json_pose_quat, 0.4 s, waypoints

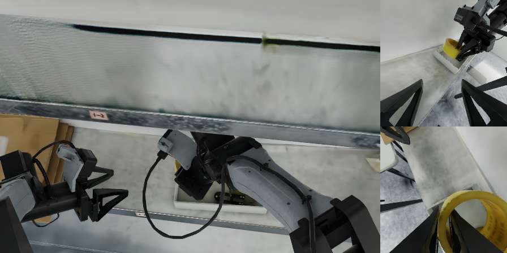R 369 101 72, 16 50 -85, 90 -43 -8, 19. L 336 241 90, 50 -78 -39, -72 -62 33, 72. Camera -5 10 899, 52 9 -85, 10 -99 -5
{"right": {"position": [0.369, 0.101, 0.072], "rotation": [0.177, -0.819, -0.505, -0.208], "gripper": 0.019}, "left": {"position": [0.336, 0.241, 0.090], "rotation": [0.349, 0.790, -0.263, 0.430], "gripper": 0.072}}

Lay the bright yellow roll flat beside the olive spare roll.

{"right": {"position": [0.363, 0.090, 0.054], "rotation": [0.174, -0.825, -0.501, -0.194], "gripper": 0.000}}
